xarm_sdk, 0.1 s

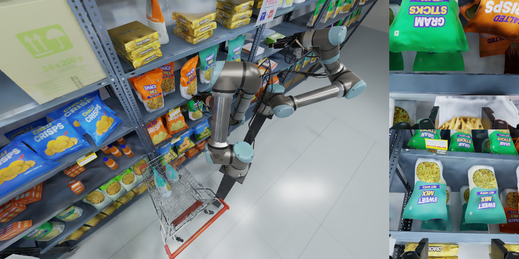R 131 -283 393, 87 -25 -42, 28 96 -1, 79. L 503 -9 26, 87 -35 -34, 37 93 0, 57. Camera 5 788 844, 32 -50 -81, -84 -54 0
right.set_servo_cartesian([130.6, -283.3, 393.4, -179.1, 64.9, 164.7])
right.set_gripper_position(771)
left.set_servo_cartesian([502.7, -8.8, 26.1, 179.8, 70.1, 157.8])
left.set_gripper_position(549)

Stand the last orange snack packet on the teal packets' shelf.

right.set_servo_cartesian([130.6, -283.3, 393.2, -179.1, 64.9, 164.7])
right.set_gripper_position(776)
left.set_servo_cartesian([536.8, 2.5, 24.0, 179.9, 70.1, 158.0])
left.set_gripper_position(547)
